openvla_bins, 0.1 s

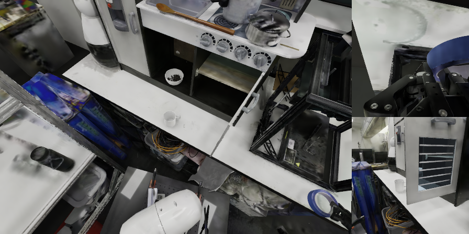R 655 365 659, 22 -21 95, -95 -26 16, 16. Camera 857, 0 -51 -86

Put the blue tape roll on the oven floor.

123 123 124 128 128 128 1
